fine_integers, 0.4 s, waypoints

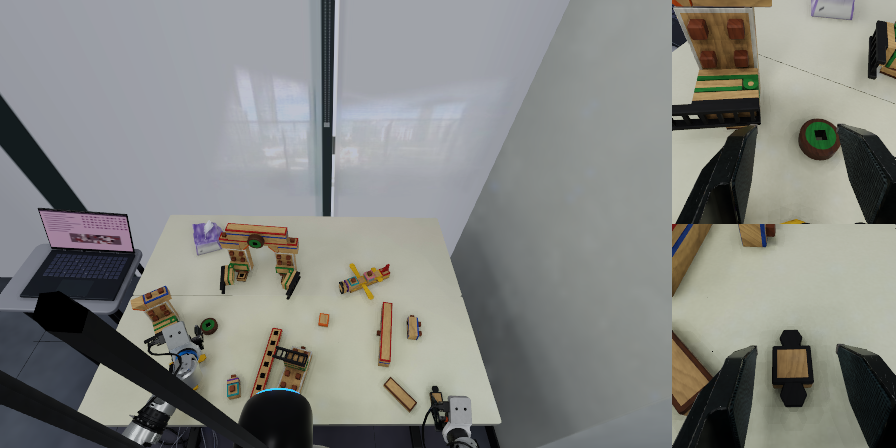R 174 -383 60, 87 -4 -50, -5 -100 -1, 46. L 344 311 130, 82 36 -44, 42 -91 4, 48. Camera -62 -68 1000, 68 -4 -73, -3 -100 2
17377,-38275,5998,27029,-761,15679,4631,34351,31095,13021,-24449,-5760,-15412,4831

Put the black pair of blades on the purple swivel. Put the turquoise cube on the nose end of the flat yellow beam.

17116,-38166,5844,27128,-717,15565,4714,23239,19301,8459,-27721,-3016,-12083,4728
